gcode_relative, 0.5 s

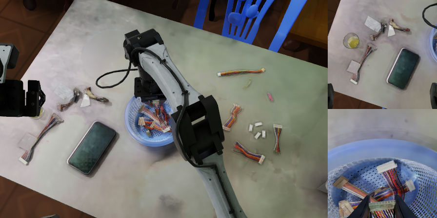R 395 -1 55, -13 -10 -99, 10 -99 9, 25. L 268 273 318, 46 -1 -89, 0 -100 2, 98. Camera 0 -42 872, 42 2 -91, 4 -100 0

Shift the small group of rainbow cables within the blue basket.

T1 G91 G1 X-0.4 Y6.9 Z-0.9 A0.6 B0.1 C19.9 S17.8
